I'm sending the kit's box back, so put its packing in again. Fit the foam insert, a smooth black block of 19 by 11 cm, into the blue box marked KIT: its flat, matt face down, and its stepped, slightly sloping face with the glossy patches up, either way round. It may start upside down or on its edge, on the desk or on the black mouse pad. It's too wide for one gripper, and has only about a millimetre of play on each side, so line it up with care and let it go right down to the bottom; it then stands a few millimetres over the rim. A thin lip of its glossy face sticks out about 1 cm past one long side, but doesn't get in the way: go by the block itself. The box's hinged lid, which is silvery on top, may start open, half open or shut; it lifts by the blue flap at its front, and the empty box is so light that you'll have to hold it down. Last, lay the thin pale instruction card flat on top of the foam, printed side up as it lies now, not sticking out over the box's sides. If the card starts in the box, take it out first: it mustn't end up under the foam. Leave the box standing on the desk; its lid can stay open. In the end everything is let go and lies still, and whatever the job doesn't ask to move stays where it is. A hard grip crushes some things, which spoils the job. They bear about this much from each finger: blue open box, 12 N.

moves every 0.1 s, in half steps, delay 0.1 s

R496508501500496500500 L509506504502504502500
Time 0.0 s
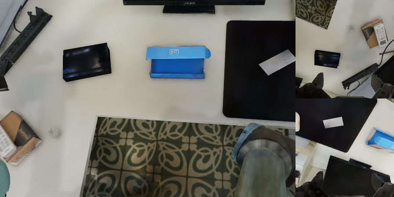C565 R568619371487588547404500474087 L392620319486588545404499472088

R493516505500494502500 L518510510501508504500
R489522506500490502500 L528514514501512506500
R491524506500490502500 L528514514501512506500
R491524506500490502500 L528516512503512507500
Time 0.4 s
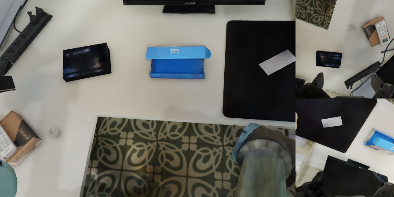C565 R567622372485588546405499470087 L395622321486588546403497477088

R491524506498492502500 L526514513503512507500
R493518505498494502500 L520510510501510506500
R491520504498492502495 L520510510501510506500
R491520504500492502495 L524514511501510506500
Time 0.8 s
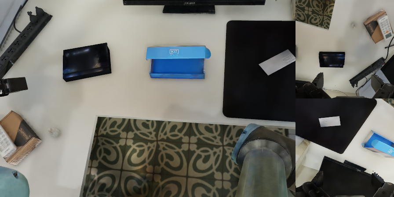C565 R565625372482588544406498465087 L399624323486587548402493484088

R491524506500490502495 L528516514503512507500
R491522506500490502500 L528514514503512507500
R491524506500490502500 L526514513503512507500
R489524506500490502500 L526514513501512506500
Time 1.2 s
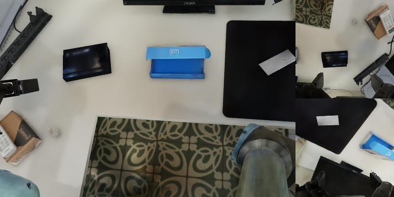C565 R563629373478588543409497459082 L404627325486586550401489491088

R491520504500492500500 L520512510501508504500
R491518504500492502500 L522512511501508504500
R491520506500492502500 L524512511503510505500
R491524506498490502500 L528514514503512507500
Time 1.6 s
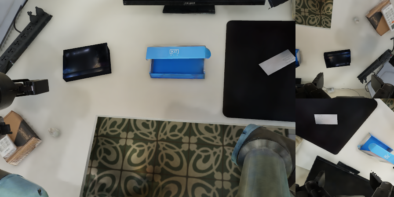C565 R562633374475588541411496455082 L408630327486585551401486496088

R491524506498490502500 L526514511503512507500
R491524506498492502500 L528514514501512506500
R489524506500492502500 L528514512501512506500
R491518504500492502500 L522512511501510506500
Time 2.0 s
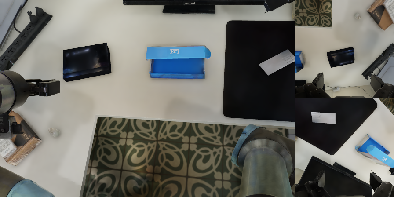C565 R560637375472588539414495450082 L413632329487584553402482504088

R491518504500492502495 L522514511501510506500
R491520504500492502495 L522512512503510507500
R491524506500492502495 L528514514503512507500
R491524506500490502500 L528516514503512507500
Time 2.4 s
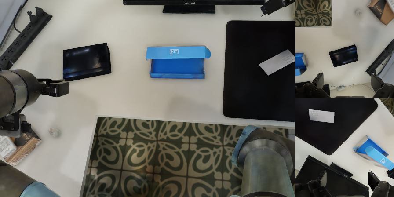C565 R558641376469588537416494446077 L417634331487583555403478510088

R491524506498490502500 L526514511501512506500
R489524504498490502500 L526516513501510506500
R491518504500492502500 L522512511501508504500
R491518504500492502500 L522514511501510504500
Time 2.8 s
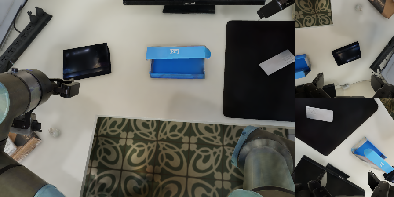C565 R557645377466588535420493441077 L422637333487581557405474516088

R491520504500492502500 L524512511501510506500
R491524506500490502500 L528516514500512508500
R489524506500490502500 L528516514503512507500
R489524506500490502500 L526516513503512507500
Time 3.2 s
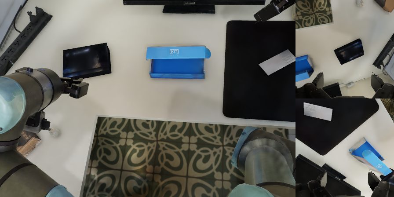C565 R555648378464587533423492437077 L426639335488581558407470522088

R489524504498492502500 L528514514503512507500
R493518505500492500500 L522512511501510506500
R491518504500492500495 L522514511501510504500
R491520504500492502495 L522514511501510506500
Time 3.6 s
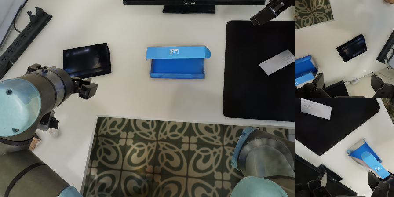C565 R554652378461587530427491433077 L431642337489579560410467528088

R489524504498492502495 L528516514501512506500
R491524506500490502500 L528514514501512506500
R489524506500490502500 L528516514501512506500
R491524506500490502500 L528516512501512506500
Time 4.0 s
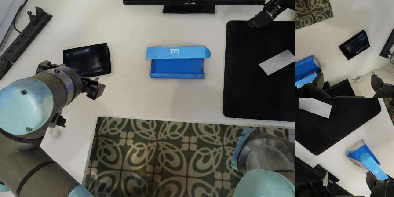C565 R552656379459587528431490429072 L435644340491579561414463534088

R491518504498492502500 L522514511501508506500
R491518504500492502500 L522512511501508506500
R491520504500492502500 L524512511503510507500
R491522504500492502500 L528516512503512507500
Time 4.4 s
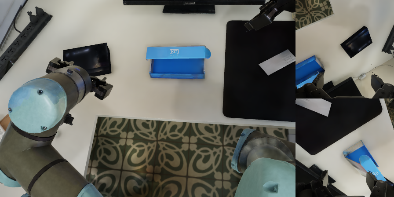C565 R550659380457587525435489425072 L440647342491578562417460539088

R489524504498490502500 L528516512503512507500
R489524504500490502500 L528516514501512506500
R489524506500490502500 L526516513501512506500
R493518505500494502500 L520514510501510504500
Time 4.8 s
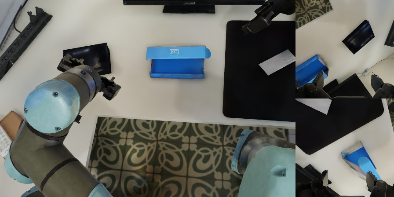C565 R549663381454586522439488422072 L445649344493577564422456544088

R491518504498492502500 L523514509501510506500
R491520504500492502500 L524512511501510506500
R489524506500490502500 L528516514501512506500
R491522506500490502500 L528516514503512507500
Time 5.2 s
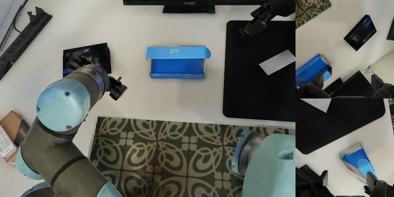C565 R547667382453586519443487419072 L449652346494576565427453549088

R489522506500490502500 L528516512503512507500
R489522506500490502500 L528514512503512507500
R491516506500494500500 L520512510501508506500
R491518504498492500500 L522514511501510506500
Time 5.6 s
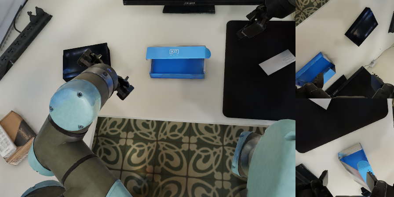C565 R545671383451585516448486416072 L454654348496575566432449553088

R493520505500492500500 L524514511501510506500
R491524504500490502500 L528514512501512506500
R491522506500490502500 L528516512501512506500
R489522504498490502500 L528516512501512506500
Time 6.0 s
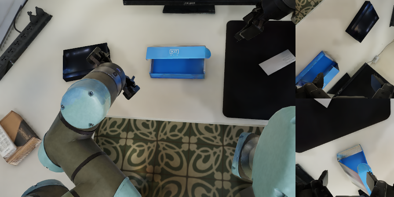C565 R544675383450585513453485413072 L458657350497574567438446557088

R491522506500490502500 L528516514501512506500
R493518505500494502500 L522512511501508504500
R491518506500492502500 L522512511501510504500
R489520504500492502500 L524512511503510507500
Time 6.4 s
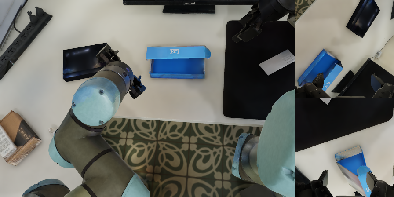C565 R542678384448585510458484411072 L462659352499574567444444561088

R489522506500490502500 L528518512502512509500
R491522506500492502500 L528516512503512507500
R491524504498490502500 L528516512501512506500
R491522506500490502500 L528516512501512506500
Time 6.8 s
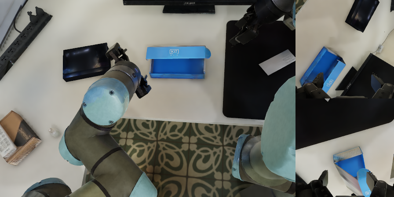C565 R541682385447584506463483409072 L467662354501573569451441564088

R493516507500492502500 L522512511501508506500
R491516506500494502500 L522510511501510504500
R491518506500492500500 L524512511501510504500
R489522506500490500500 L528514512501512506500
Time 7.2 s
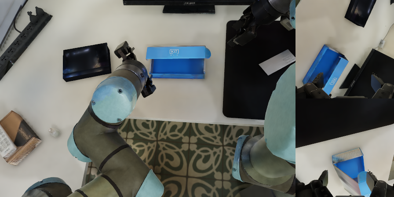C565 R539686386445584503468482407072 L471664356502573569457439566088

R491522506500490502500 L528514514503512507500
R491522506500490502500 L528514514503512507500
R491522506500490502500 L530516514503512507500
R493518505500492500500 L523514509501508506500
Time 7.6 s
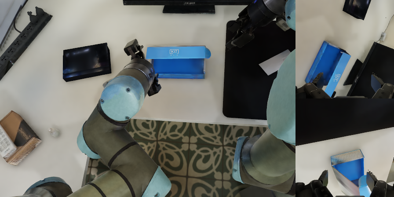C565 R537690386445583499474482405072 L476667358505572570465436568088

R493518505500494502500 L525510509501510504500
R493518507500492502500 L524510511501510504500
R490522508500490502500 L528514512501512506500
R490522508500490502500 L528514514501512506500
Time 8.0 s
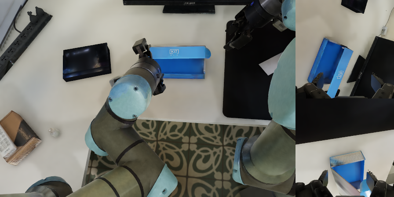C565 R536693387444583496478481404072 L480669360507572570471435570088

R491522504500490502500 L528514512501512506500
R491522506500490502500 L530514514503512507500
R491516504500492500500 L520512510503508507500
R491518504498494500500 L524512511501510506500
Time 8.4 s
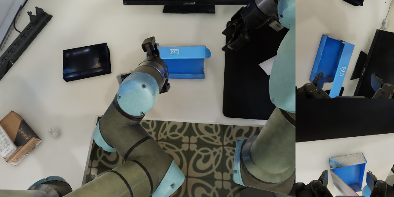C565 R534697388443582493485481403072 L485672362508571570479433571088

R493518507500492500500 L524512511501510504500
R490524508500490502500 L530514514501512506500
R491522506500490502500 L526514513503512507500
R491522506500492502500 L528514512501512506500
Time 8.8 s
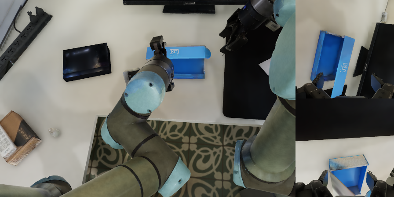C565 R533701389444582489490480403072 L489674365510571570486432572088

R491522506500492502500 L528516512501512506500
R491518504500492502500 L524512511501508504500
R491518504500492502500 L522512511503510505500
R491518504500492502500 L524512511503510505500
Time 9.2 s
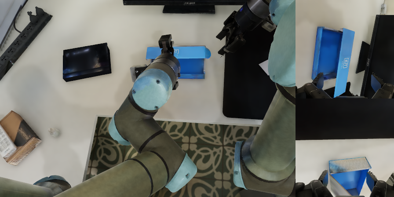C565 R531705390443581486495480402072 L494677367512571569494431572088

R489520506500494502500 L526514513501512506500
R489518506500494500500 L526514513501510506500
R491516504500494500500 L522512512501510506500
R493514505 L518512512501510504500
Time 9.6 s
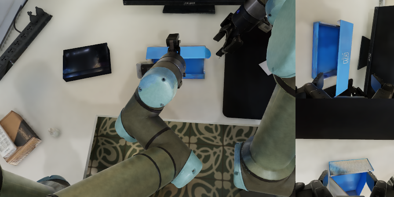C565 R529708390443581483499479402072 L498679369514571569501430571088

R493512505500496502500 L516508509501508504500
R493512503500496502500 L515508509501506504500
R493512503 L510506510
R493510503 L508508512
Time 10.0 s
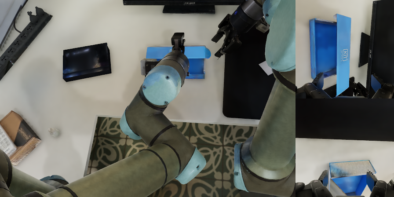C565 R528710391443580482502479402072 L501681370515571569506430571088

R493508503 L504506511
R493508503500498500500 L504506511
R493508503 L502506511
R493508503 L502506511
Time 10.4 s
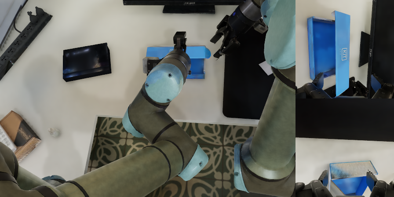C565 R527712391443580481503479402072 L502682372515571569507430571088

R496506501 L502504509
R496504501 L502502509
R496504501 L502502509
R496506501 L500504508
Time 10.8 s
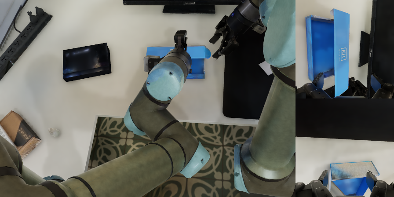C565 R526712391443580481503479402072 L502683374515571569507430571088

R496506501 L501504506
R496506501 L501504506
R496504501 L501502504
R496504499498498500500 L501502506
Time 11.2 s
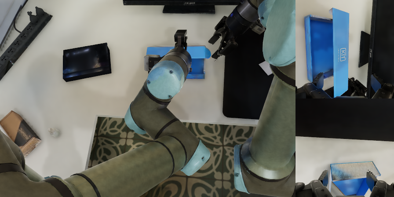C565 R526713391443580481503479402072 L502683375515571569507430571088

R496504499 L501502506
R498504502 L501502506
R498504502 L503502505
R498504502 L501502506
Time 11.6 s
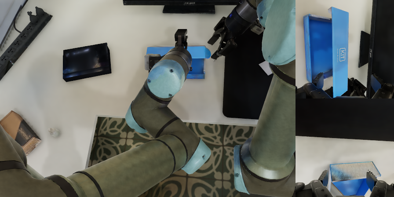C565 R525714391444580480504478402072 L503684375515571569507430571088

R496504501 L501504506
R496504501 L501504506
R496504499 L501502504
hold
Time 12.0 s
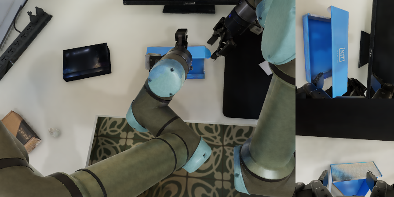C565 R525714391444580480504478402072 L503684376515571569507430571088

hold
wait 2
R490508500 L500508510
R482512498 L502516519
R484512499 L501514516
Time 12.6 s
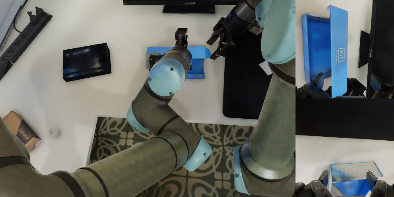C565 R524715392444580480504478402072 L503685377515571569507429571088

R484510497 L501514516498502500500
R482512498 L500514518
R484510497 L500514518
R491508496 L501514516
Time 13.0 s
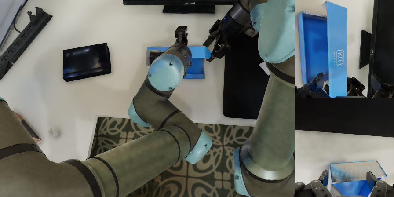C565 R521717391444580480504478402072 L503688381516571568507430571088

R495506493 L500516518498498500500
R495504495 L501514516
R496502497 L503500517494500501500
L502488519491500502500
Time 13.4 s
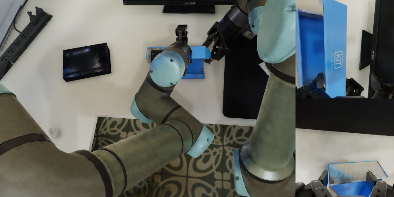C565 R519718390444580480504478402072 L503690384516572568507431572088

L502484521489500502500
L502482521490500500500
L502484523490500500500
L503480527487500502500
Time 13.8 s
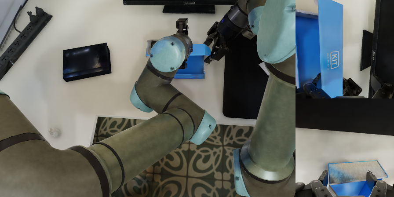C565 R519718390444580480504478402072 L504687387515576563508436576088

L501482525487500502500
L500488518491500502500
L500492518492500500500
L502492523489500502500
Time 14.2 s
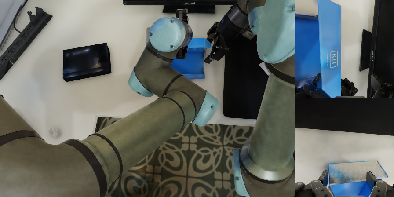C565 R519718390444580480504478402072 L504684392515580558508441580088

L502488529487500502500
L502488529487500502500
L502492521492500500500
L502494523490500500500
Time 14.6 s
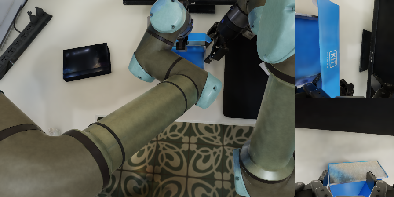C565 R519718390444580480504478402072 L505682397514584552508447584088

L502498523489500502500
L502496529487500502500
L503496525489500502500
L502496523492500500500
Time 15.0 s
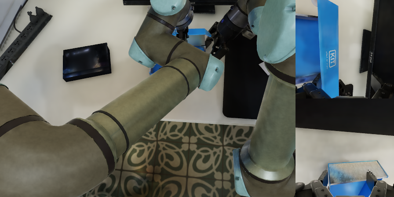C565 R519718390444580480504478402072 L505681401514588546509452587088

L501498515
L500500512494500501500
L501500515494500501500
L501500516494500501500
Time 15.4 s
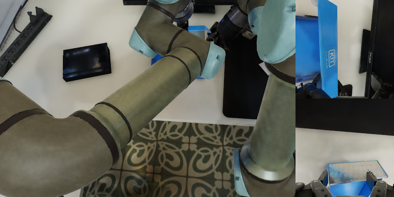C565 R519718390444580480504478402072 L506681404513589543509456589088

L501502515494500501500
L502502513494500501500
L502502513
L500502510496500501500
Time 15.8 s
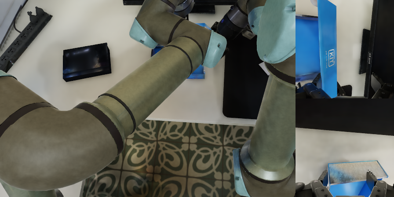C565 R519718390444580480504478402072 L506681407513591540509459591088

L500502510
L500500510496500501500
L500502508
L499500506496500501500
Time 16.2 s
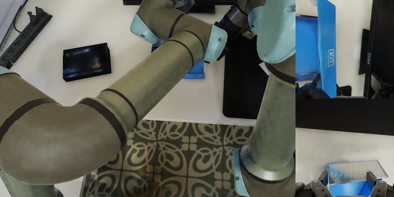C565 R519718390444580480504478402072 L506681409513592538509461592088

L499502506
L499500504
L501502504
L500502502498500500500
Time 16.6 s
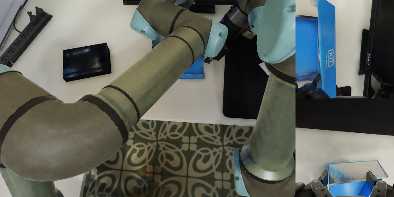C565 R519718390444580480504478402072 L506681410512592537509462592088

L501502504
L499502504496500501500
L501502506
L499502506
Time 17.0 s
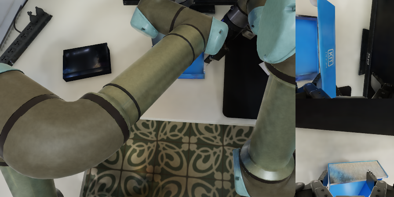C565 R519718390444580480504478402072 L506681411512593535509464593088

L499502504
L499502504496500499500
L501502504
L501502506
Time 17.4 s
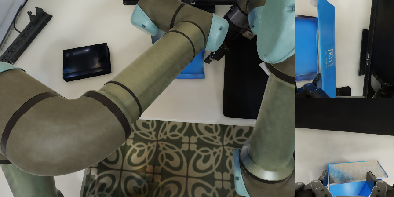C565 R519718390444580480504478402072 L506681412512593534509465593088

hold
hold
hold
hold
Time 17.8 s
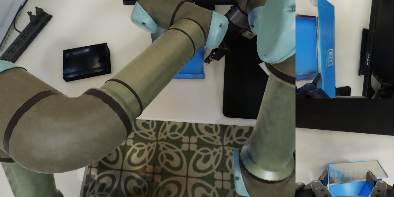C565 R519718390444580480504478402072 L506681412512593533509465593088

hold
R504494499 L496494489
R511486498 L494490478
R517480497 L494484470
R519478498 L498482469
R518478500 L498480469
R516480499 L497484473
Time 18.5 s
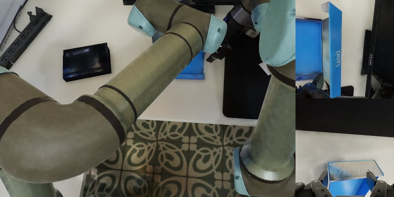C565 R522715389444580480504478403072 L505679407512594533509466594088

R511480494500500500481 L492486476
R506480489500500500481 L489490475
R505478485500502500482 L483488472
R505480483 L483488472
